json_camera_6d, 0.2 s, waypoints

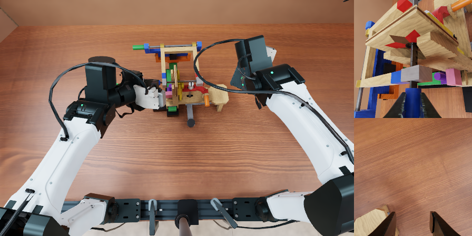R 224 -124 681, 22 -23 95, 92 37 -12, 33. L -66 -101 643, 64 -34 69, 2 90 43, 13. Camera 787, 0 -31 -95
{"right": {"position": [0.224, -0.124, 0.681], "rotation": [0.327, -0.900, -0.289, 0.919, 0.374, -0.124], "gripper": 0.033}, "left": {"position": [-0.066, -0.101, 0.643], "rotation": [0.767, 0.266, -0.584, 0.019, 0.900, 0.435], "gripper": 0.013}}

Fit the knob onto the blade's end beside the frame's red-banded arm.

{"right": {"position": [0.269, -0.103, 0.694], "rotation": [0.421, -0.852, -0.312, 0.855, 0.487, -0.178], "gripper": 0.034}, "left": {"position": [-0.068, -0.103, 0.642], "rotation": [0.769, 0.261, -0.583, 0.026, 0.899, 0.437], "gripper": 0.000}}
